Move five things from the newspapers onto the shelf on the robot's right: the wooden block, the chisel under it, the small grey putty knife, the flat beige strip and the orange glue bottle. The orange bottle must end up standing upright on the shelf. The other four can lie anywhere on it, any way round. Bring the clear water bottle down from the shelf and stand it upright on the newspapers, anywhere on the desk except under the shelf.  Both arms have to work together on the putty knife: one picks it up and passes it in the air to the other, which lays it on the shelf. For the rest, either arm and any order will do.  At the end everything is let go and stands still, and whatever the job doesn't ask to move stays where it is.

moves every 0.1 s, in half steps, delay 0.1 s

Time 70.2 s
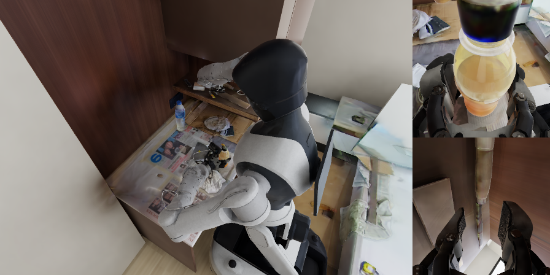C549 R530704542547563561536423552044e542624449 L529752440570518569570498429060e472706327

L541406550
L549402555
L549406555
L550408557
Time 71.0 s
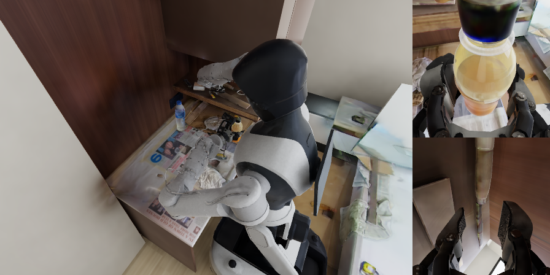C549 R530704542547563561536423552044e542624449 L546719462570518569570498429060e472700346

L548414562
L548414562
L548416562
L543424556
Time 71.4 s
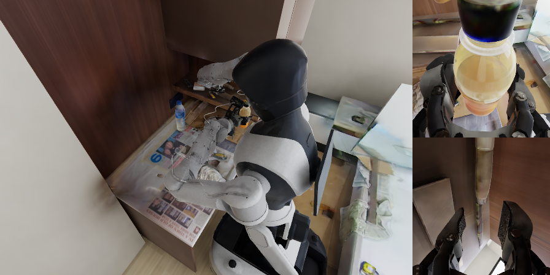C549 R530704542547563561536423552044e542624449 L555705473570518569570498429060e475696359

L538432552
L521460530
L506482511
L496498502
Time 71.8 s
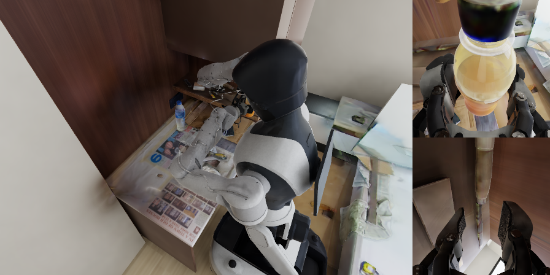C549 R530704542547563561536423552044e542624449 L562693482571517569570499429060e480691371

L498496501
L498496501
L498496501
L500496500
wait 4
L522498520498498496490e511480524
L564504567497490495490e540434572
L587520600499484503490e571400600
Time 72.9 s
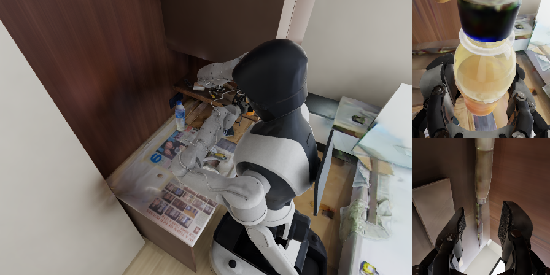C549 R530704542547563561536423552044e542624449 L563692484570516570571497430060e480690372

L565530581501486511490e570414580
L521524539501492511490e535458535
L500512512499496507490
L497506504
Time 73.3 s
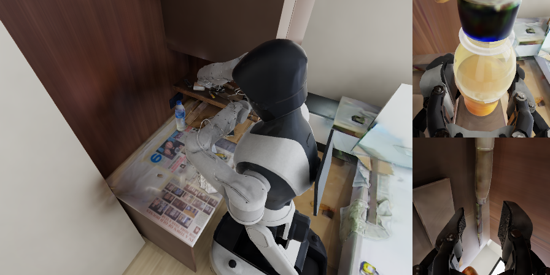C549 R530704542547563561536423552044e542624449 L576695499563517576577498437060e491675387

L502504499
L502504499
L500504500
hold
hold
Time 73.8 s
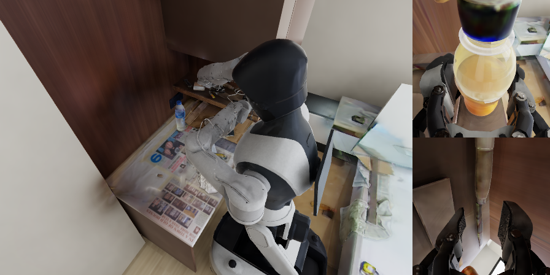C549 R530704542547563561536423552044e542624449 L575695499562517576578498437060e491674387

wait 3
L500508500
L500516500
L502514499
L503510501
